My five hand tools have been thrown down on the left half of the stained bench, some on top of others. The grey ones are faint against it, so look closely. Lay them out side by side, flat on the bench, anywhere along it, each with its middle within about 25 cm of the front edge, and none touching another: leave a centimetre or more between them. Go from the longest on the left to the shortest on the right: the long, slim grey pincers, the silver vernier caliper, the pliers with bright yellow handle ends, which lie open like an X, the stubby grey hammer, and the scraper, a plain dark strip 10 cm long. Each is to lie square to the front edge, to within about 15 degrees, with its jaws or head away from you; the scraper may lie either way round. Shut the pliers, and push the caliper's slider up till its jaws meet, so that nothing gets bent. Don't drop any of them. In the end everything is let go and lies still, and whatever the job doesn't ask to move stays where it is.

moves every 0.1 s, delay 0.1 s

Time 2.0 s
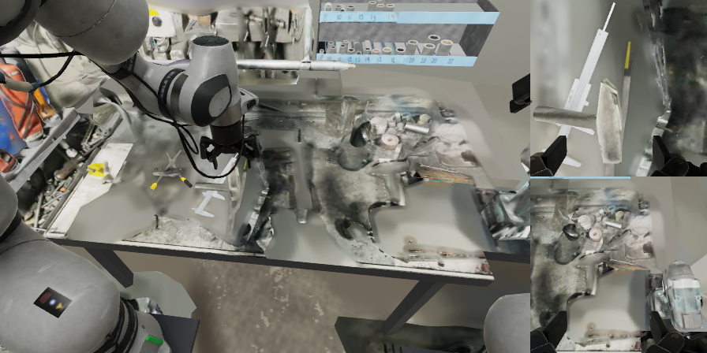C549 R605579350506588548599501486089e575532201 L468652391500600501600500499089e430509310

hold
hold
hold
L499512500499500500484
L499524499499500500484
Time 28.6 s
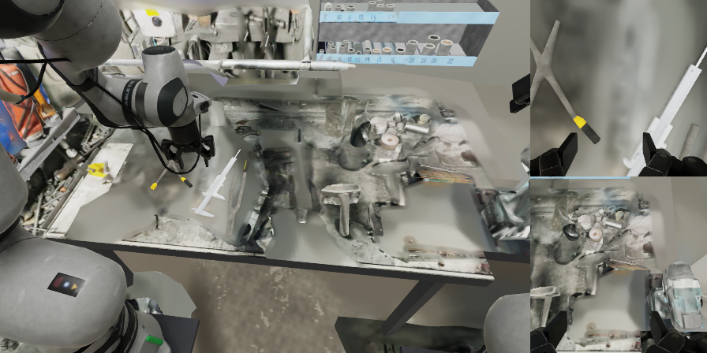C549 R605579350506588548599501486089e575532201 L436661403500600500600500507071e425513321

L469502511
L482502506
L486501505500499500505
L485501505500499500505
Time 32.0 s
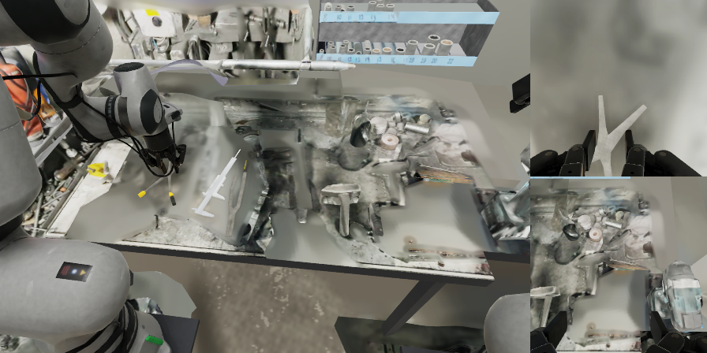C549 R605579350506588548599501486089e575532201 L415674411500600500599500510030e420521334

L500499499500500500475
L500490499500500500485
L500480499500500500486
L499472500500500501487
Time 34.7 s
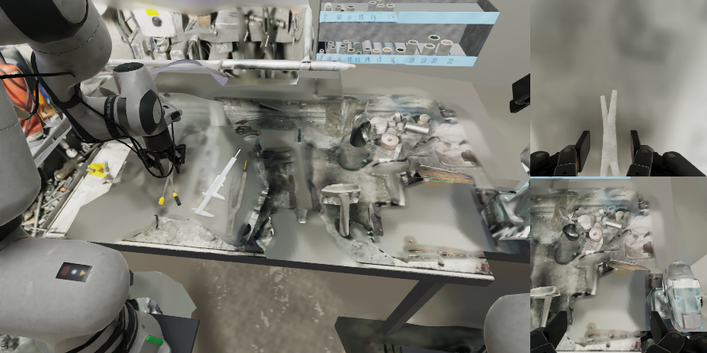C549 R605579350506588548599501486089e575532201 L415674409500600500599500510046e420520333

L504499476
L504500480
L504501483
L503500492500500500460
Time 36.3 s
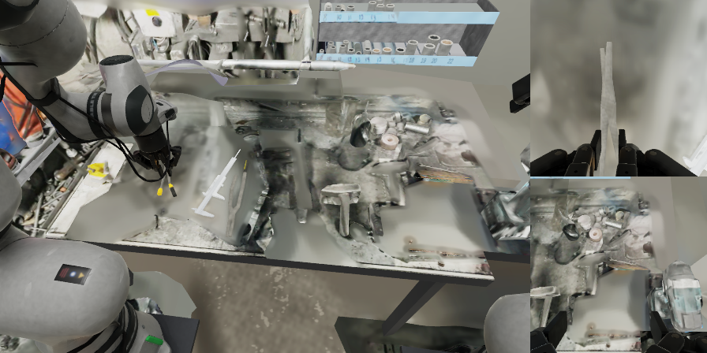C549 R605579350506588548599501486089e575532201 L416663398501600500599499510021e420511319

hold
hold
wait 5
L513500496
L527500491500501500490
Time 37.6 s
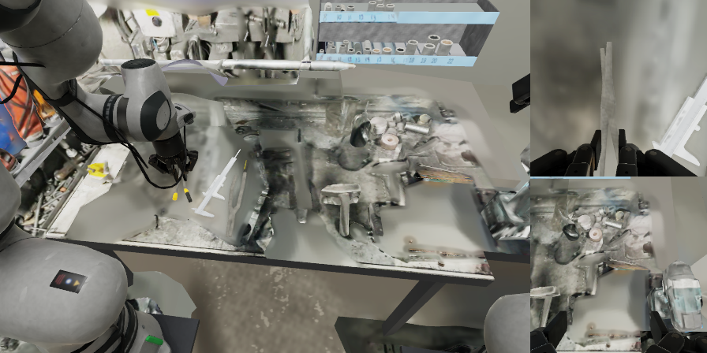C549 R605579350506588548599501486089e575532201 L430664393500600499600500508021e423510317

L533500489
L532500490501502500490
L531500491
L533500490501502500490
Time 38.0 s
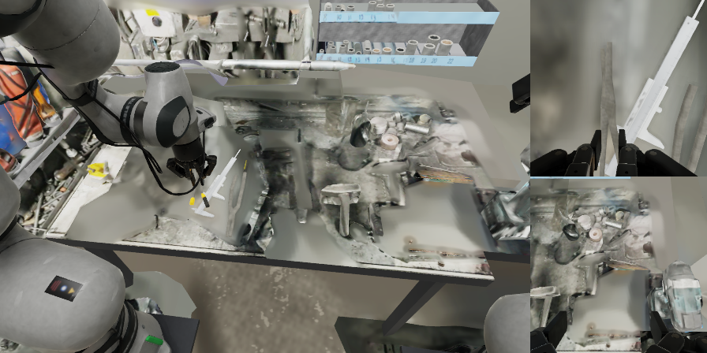C549 R605579350506588548599501486089e575532201 L443664389500600500600500505021e426510314

L532501490
L532500490500502500490
L532500490
L532500490500502500490
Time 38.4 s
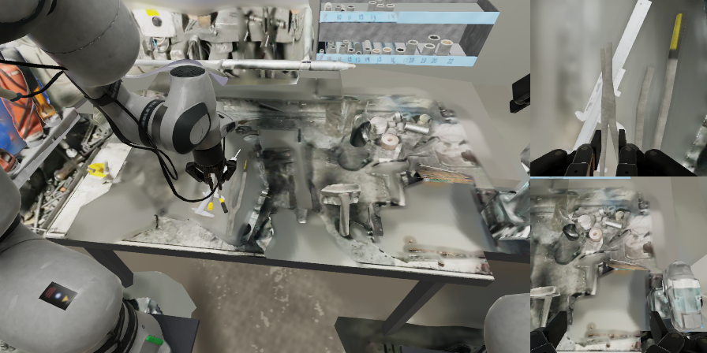C549 R605579350506588548599501486089e575532201 L457664384500600500600500502021e429510313

L533500491
L532501491500502500490
L532501491
L532501490500501500490
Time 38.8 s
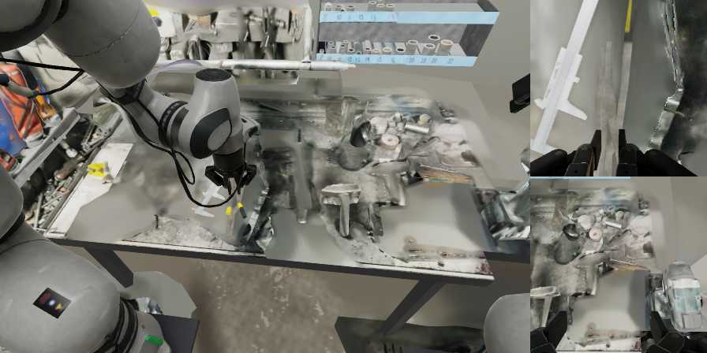C549 R605579350506588548599501486089e575532201 L470663379500600500600500499021e432510312

L533501490500502500490
L533501491
L533501491499502500490
L533501491
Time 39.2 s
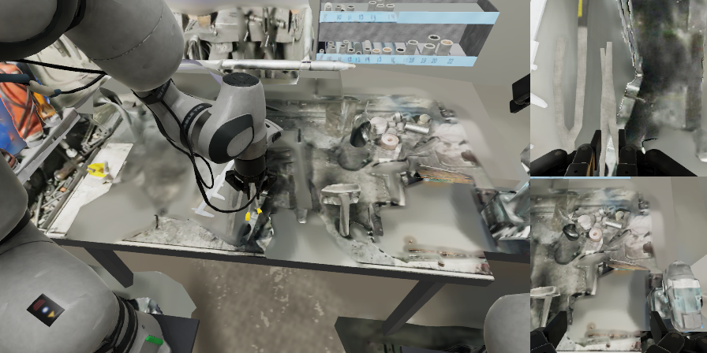C549 R605579350506588548599501486089e575532201 L484663374500600500600500496021e436511312

L533501490500502500490
L533501491
L532501490500502500490
L533501491
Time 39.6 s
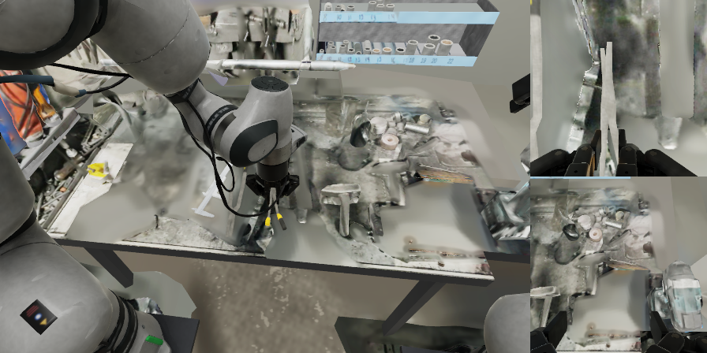C549 R605579350506588548599501486089e575532201 L497663370500600500600500493021e441512313

L531507491499501500490
L530513492500502500490
L518519495
L510521499
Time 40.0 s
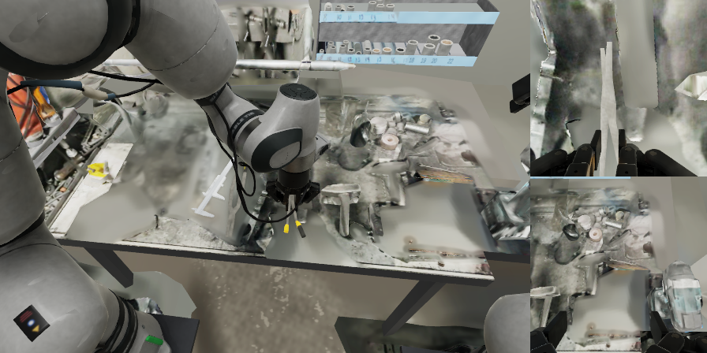C549 R605579350506588548599501486089e575532201 L509667365499600500600501491021e446515315

L501517502
L501513503
L502506500500500499519
L502503500500500499519
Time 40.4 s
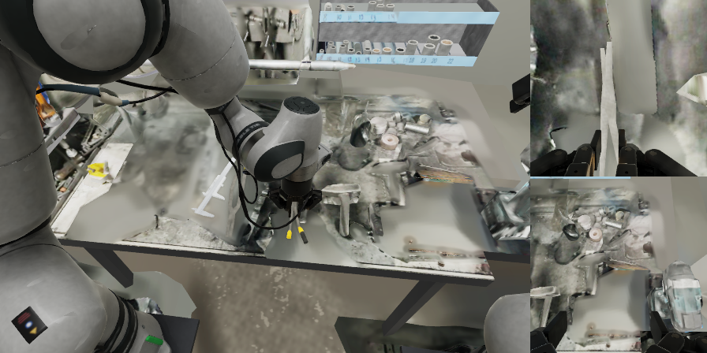C549 R605579350506588548599501486089e575532201 L510673365500600500600500490021e450519319

L501501500500500500519
L501501500500500500511
L501489500
L501478500
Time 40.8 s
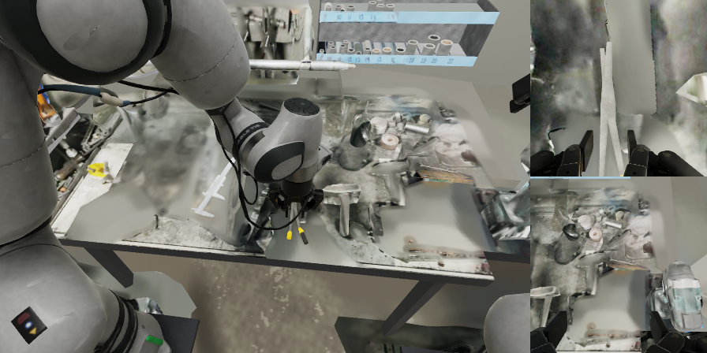C549 R605579350506588548599501486089e575532201 L510673366500600500600500490040e450518318

L500470499
L499472498
L499486498
L500497498
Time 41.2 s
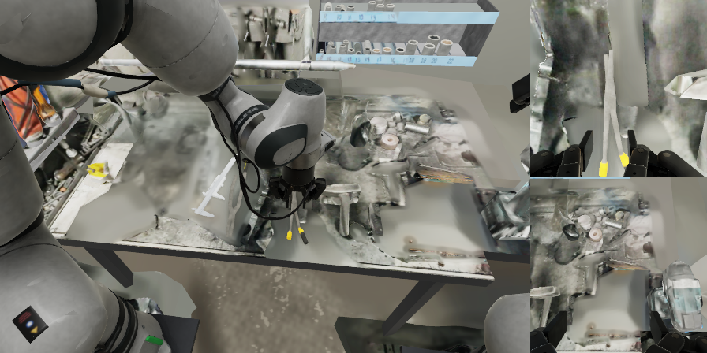C549 R605579350506588548599501486089e575532201 L510662366500600501600500491040e445514313

L501503498
L501502500
hold
hold
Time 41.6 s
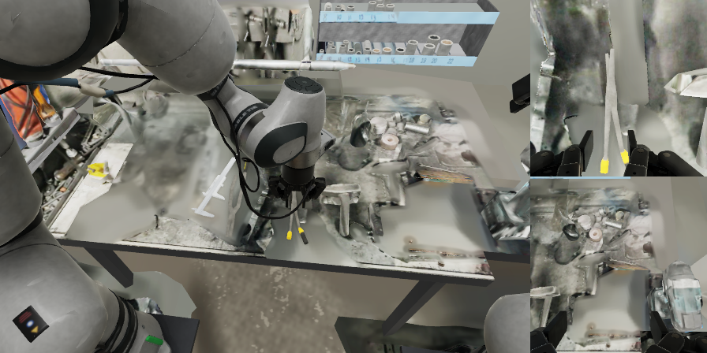C549 R605579350506588548599501486089e575532201 L510662366500600501600501491040e445514312

hold
hold
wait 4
L497500502e499500501
L488500507500502500500e496499501
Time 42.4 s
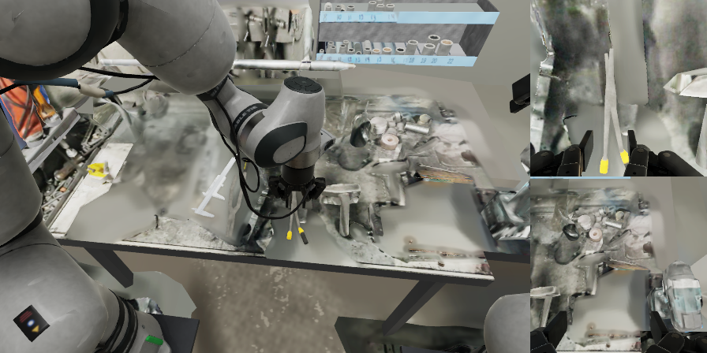C549 R605579350506588548599501486089e575532201 L510662366500600500600500490040e444514313

L474501513500504500500e492497501
L461500518500505500500e487496499
L451499520500506500500e484494498
L445499520500507500500e482494497
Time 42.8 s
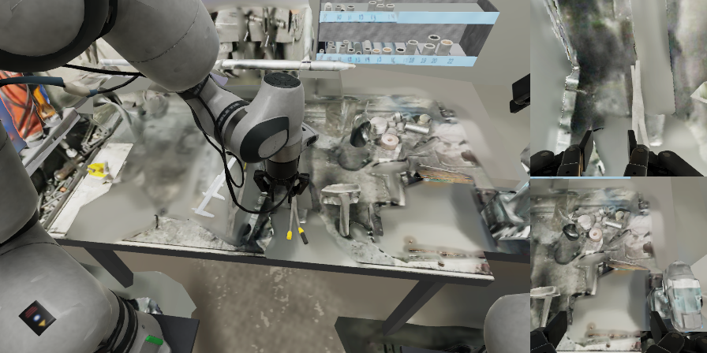C549 R605579350506588548599501486089e575532201 L498662372500600500599500484040e441513313

L440500517500508500500e481494496
L438500513500508500500e480494495
L439499509500508500500e481494493
L441499506500508500500e482494492
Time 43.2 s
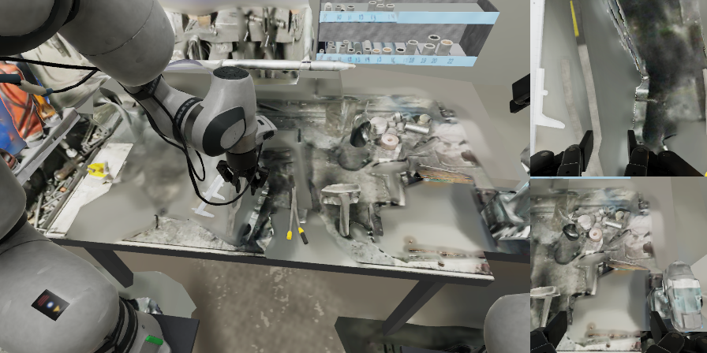C549 R605579350506588548599501486089e575532201 L473662379499600500596501473040e433510312

L446500502500507500500e484495492
L452500498500507499500e486495492
L461500497501506499500e489496492
L472500496501504499500e492497493
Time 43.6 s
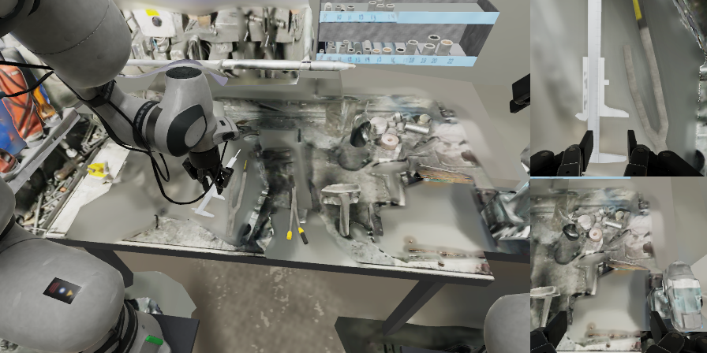C549 R605579350506588548599501486089e575532201 L452663381500600500593500463040e427508310

L485500497e496498496
L495499498e499499498
hold
hold
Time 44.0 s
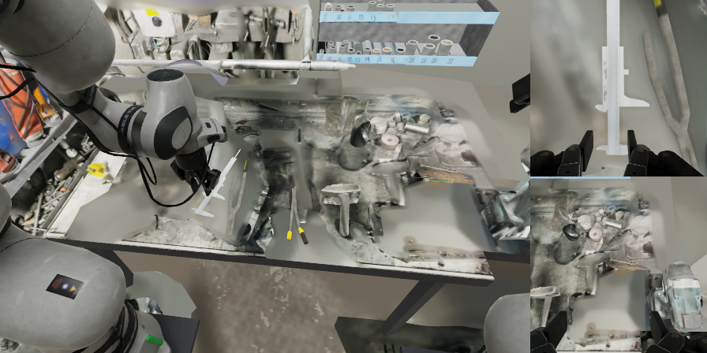C549 R605579350506588548599501486089e575532201 L446663380500600500592500461040e425508309

hold
hold
hold
hold
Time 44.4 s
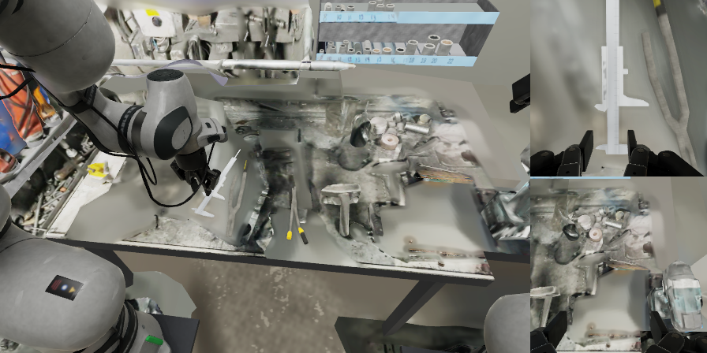C549 R605579350506588548599501486089e575532201 L446663380500600500592500461040e425508309

hold
hold
L500513500
L500526500
L501528502
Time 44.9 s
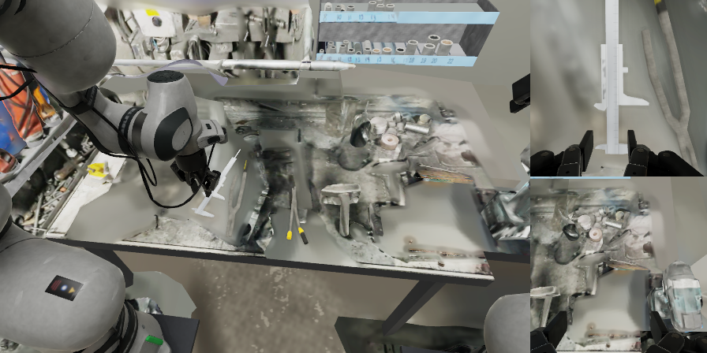C549 R605579350506588548599501486089e575532201 L446665380500600500592500461040e425508310

L501519503
L501508503
L500509501
L501508501500500500460
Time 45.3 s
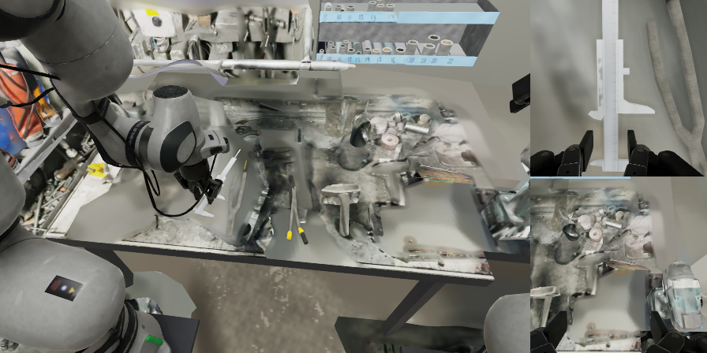C549 R605579350506588548599501486089e575532201 L446672380500600500592500461040e428511318

L501504502500500500460
L501500502500500500463
L500500500500500500473
L500500500500500500483
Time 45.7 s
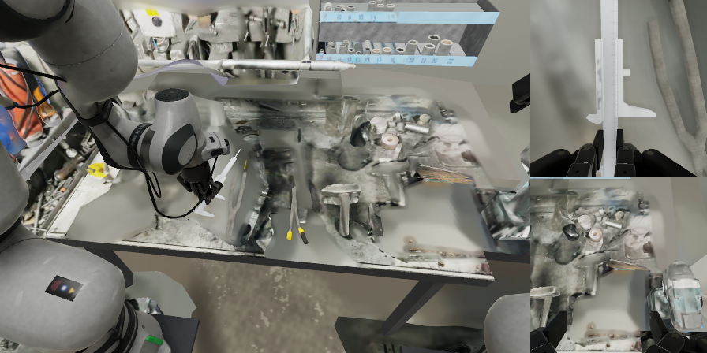C549 R605579350506588548599501486089e575532201 L446674380500600500592500461017e428512320

L500500500500500500484
L500490500500500500484
L500480500500500500484
L500472500
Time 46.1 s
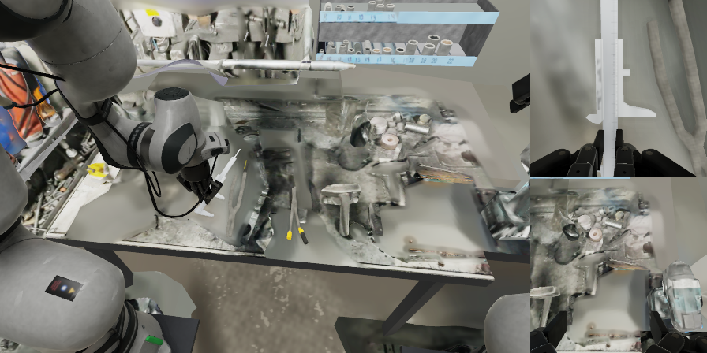C549 R605579350506588548599501486089e575532201 L446672380500600500592500461016e428512318

L500474499
L500487499
L500497500
hold
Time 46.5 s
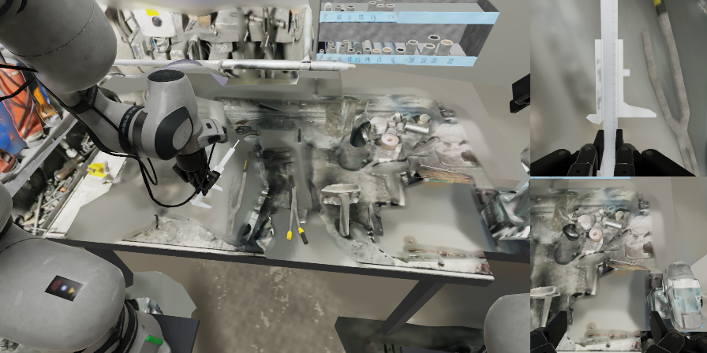C549 R605579350506588548599501486089e575532201 L446663380500600500592500461016e425508309

hold
hold
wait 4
L500500500500511500490
L500500500500521500490
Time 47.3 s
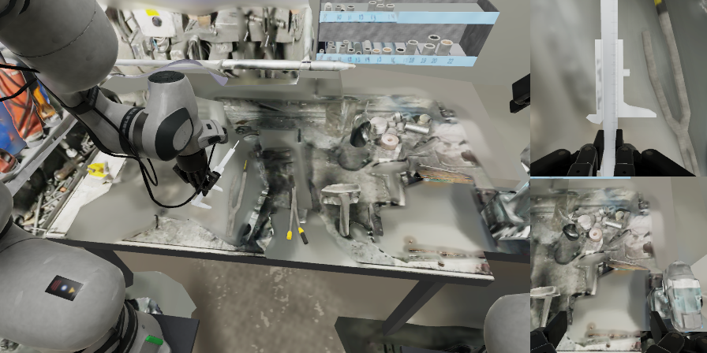C549 R605579350506588548599501486089e575532201 L446664380500600500591500458016e425508310

L499500500500530500490
L499500500500536500490
L499500500500538500490
L499500500500538500490
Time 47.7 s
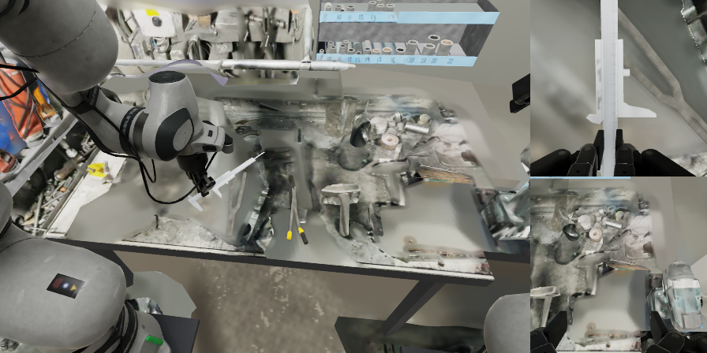C549 R605579350506588548599501486089e575532201 L446664380500600500561500421016e425508310

L498500500500538500490
L498500500500538500490
L499500500500538500490
L499500500500538500490
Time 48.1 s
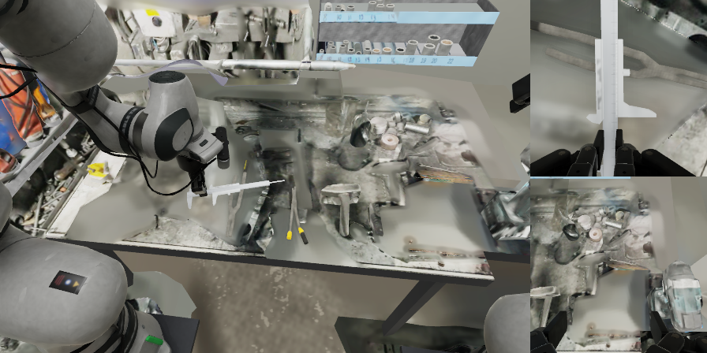C549 R605579350506588548599501486089e575532201 L446664380500600499508499400016e425508310

L499500500500537500490
L498500500500537500490
L499500500500538500490
L499500499500538500490
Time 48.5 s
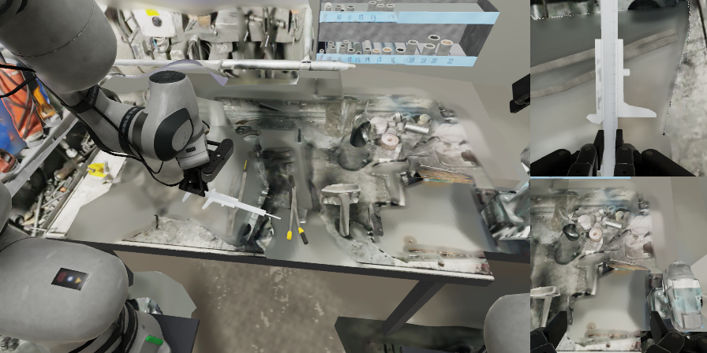C549 R605579350506588548599501486089e575532201 L446664380500600499452499412016e425508310

L513500502500530500490
L527500505500521500490
L538500507500519500490
L535501506500519500490
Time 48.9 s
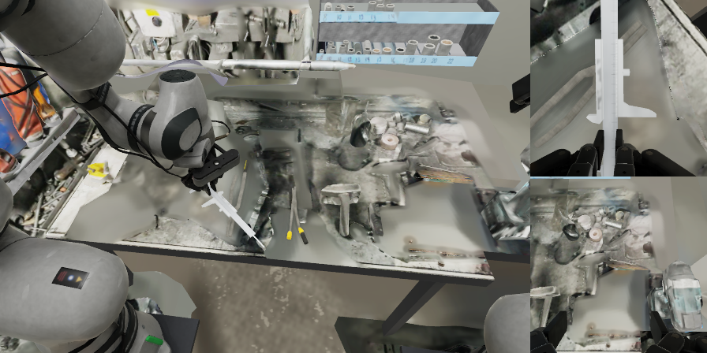C549 R605579350506588548599501486089e575532201 L454664381500600500421500439016e426509311

L531500506500518500490
L532500505500518501490
L534500505499519501490
L533500506499519501490
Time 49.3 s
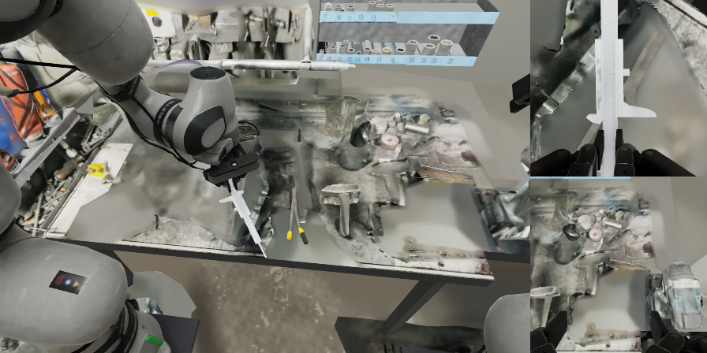C549 R605579350506588548599501486089e575532201 L469664383501600500407501464016e430511315

L532500507500519500490
L533500507500519501490
L533501505500519501490
L533501506499519501490
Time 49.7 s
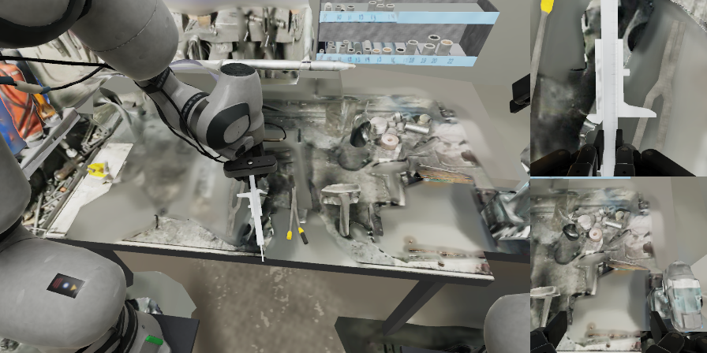C549 R605579350506588548599501486089e575532201 L483664385501600500400501492016e433514320

L528505506500518501490
L524510506500516501490
L514517504500509501490
L507521502
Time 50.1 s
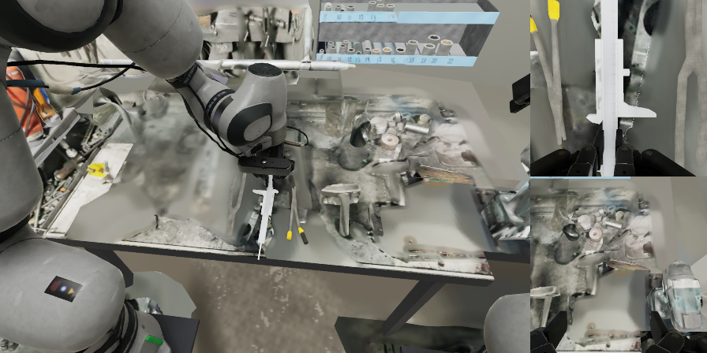C549 R605579350506588548599501486089e575532201 L495667387500600500401500516016e437518326

L500518502
L500513501
L499505501500500500523
L499502501500500500523
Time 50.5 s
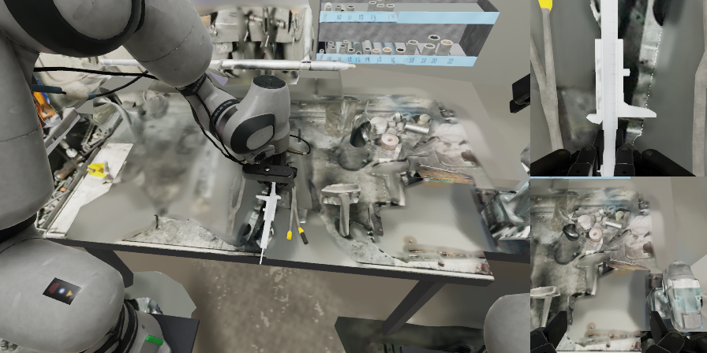C549 R605579350506588548599501486089e575532201 L496673387500600499401500517016e439522331

L499500501500500500523
L499500499500500501514
L498486499
L496472498
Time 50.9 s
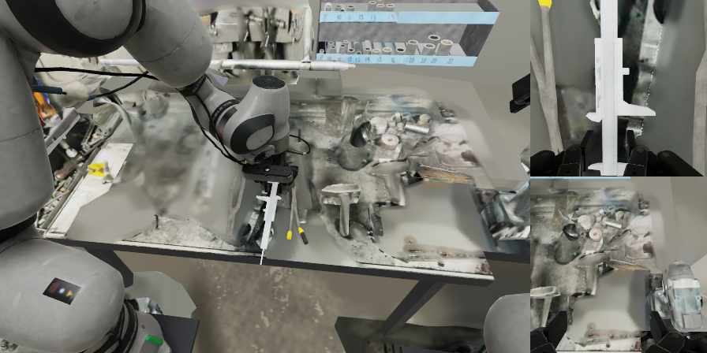C549 R605579350506588548599501486089e575532201 L496673388500600500401500517039e439521330

L483472494500499500504
L470484489500498500500
L464498488500498500509
L467498490500498500505
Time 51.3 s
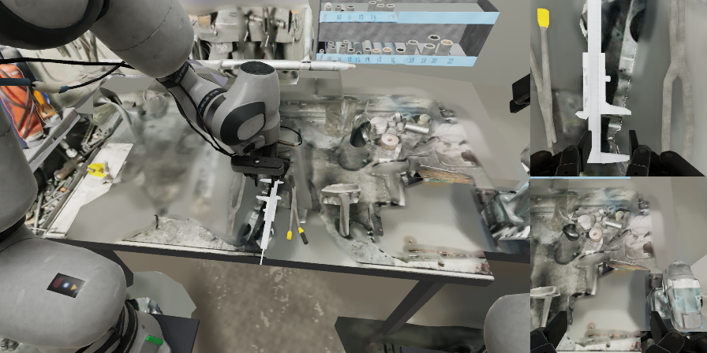C549 R605579350506588548599501486089e575532201 L488664386500600500401500515043e434515323

L482497493500499500505
L483498493500499500505
L483499493500498500505
L478498493500498500505
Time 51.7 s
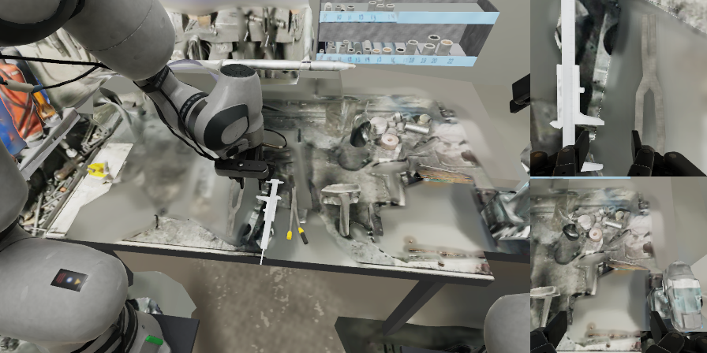C549 R605579350506588548599501486089e575532201 L479664383500600500401500512051e431513319

L487498496
L491500496500500500505
L491500496500499500505
L488499496
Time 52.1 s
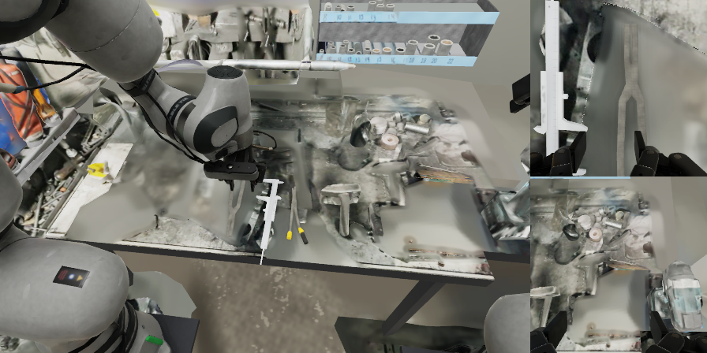C549 R605579350506588548599501486089e575532201 L474663382500600500401500511056e430511316

L490498497
L493499497
L492500497
L492500497
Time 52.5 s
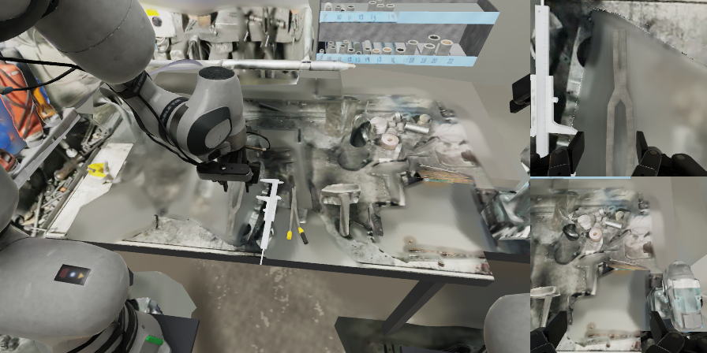C549 R605579350506588548599501486089e575532201 L470663381500600500400500510058e429510314

L492499497
L495499498
L498499499
hold
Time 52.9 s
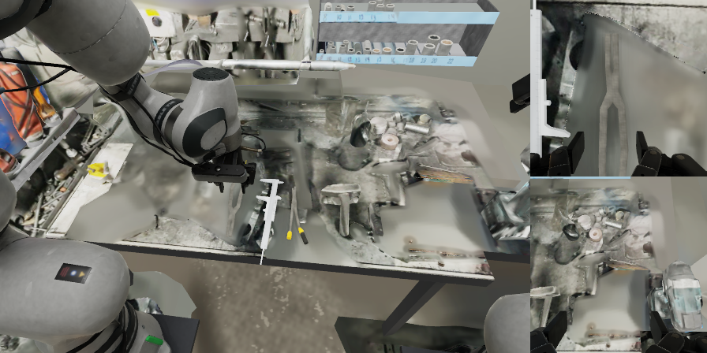C549 R605579350506588548599501486089e575532201 L468663380500600500400500510058e428510314

hold
L500513500500499500500
L499526499
L499528500
L500519502
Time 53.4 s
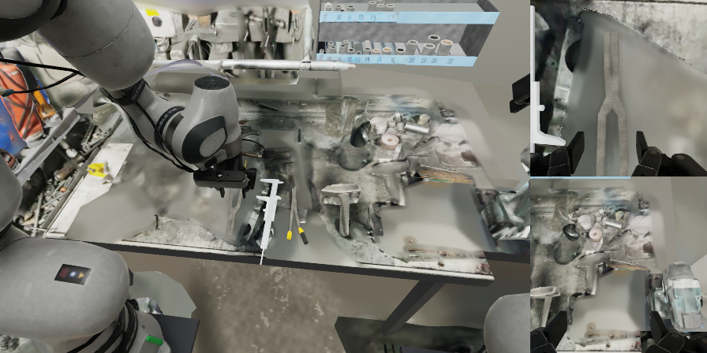C549 R605579350506588548599501486089e575532201 L468669379500600499400500509058e429512318

L500508502
L500508500
L499507500500500500460
L499503501500500500460
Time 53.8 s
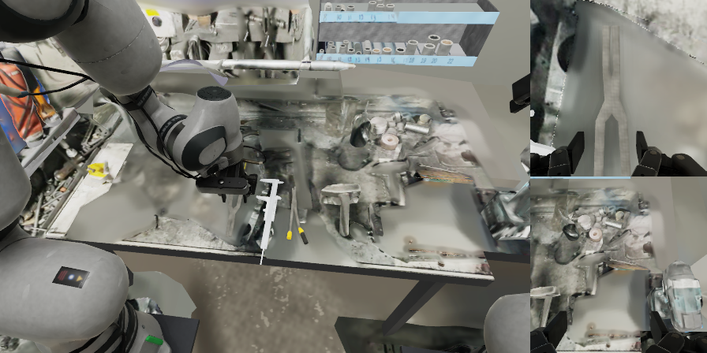C549 R605579350506588548599501486089e575532201 L468674379500600500400500509057e430514323

L499500501500500500460
L499500500500500500460
L499500500500500500465
L499500500500500500465
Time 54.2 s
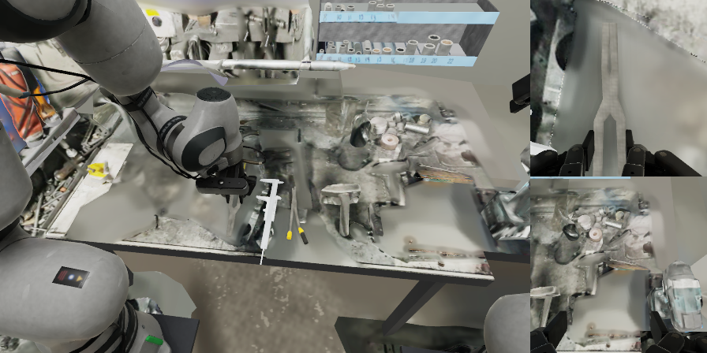C549 R605579350506588548599501486089e575532201 L468674380500600500400500509035e430515324

L499490500500500500465
L499480500
L500472500
L501473499
